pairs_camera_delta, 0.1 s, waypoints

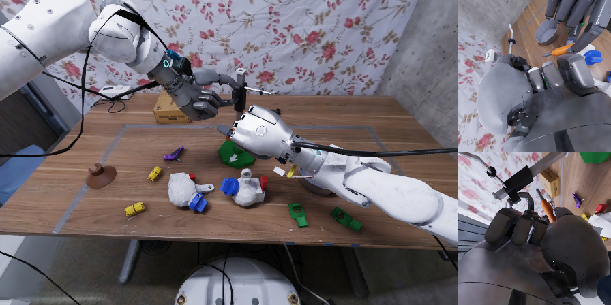R 4 -42 502, -36 -14 92, 62 70 35, 14, tips -36 -150 232, -37 -174 233, -13 -138 139, 5 -143 129, 24 -148 124. L 17 -156 525, 99 -3 12, -6 74 67, 22, tips -54 152 224, -54 183 224, -25 148 130, -6 152 122, 12 163 111. Camera 538, -1 -69 -73

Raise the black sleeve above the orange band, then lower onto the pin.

R: position x=+0 y=+0 z=+0 grip=-14 thumb thumb_x=+0 thumb_y=+0 thumb_z=+0 index index_x=+0 index_y=+0 index_z=+0 | L: position x=-1 y=-16 z=-15 rotation rx=+0.5 ry=-0.2 rz=-0.1 grip=-22 thumb thumb_x=+0 thumb_y=+0 thumb_z=+0
